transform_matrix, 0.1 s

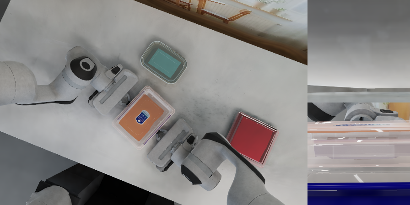R 418 -34 16, 30 90 -31, 95 -32 0, 0. L 472 113 23, -32 -90 -29, 94 -33 0, 0. Camera 438 -14 973, 8 4 -100, 40 -92 0
right matrix: 0.098 0.948 0.303 0.418 0.289 -0.318 0.903 -0.034 0.952 -0.001 -0.306 0.016; gripper: 0.000
left matrix: 0.096 0.944 -0.315 0.472 0.271 -0.329 -0.904 0.113 -0.958 0.001 -0.288 0.023; gripper: 0.000

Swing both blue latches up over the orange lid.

right matrix: 0.087 0.948 0.306 0.423 0.268 -0.318 0.910 -0.034 0.960 0.003 -0.281 0.018
left matrix: 0.091 0.947 -0.308 0.472 0.251 -0.321 -0.913 0.112 -0.964 0.006 -0.267 0.021
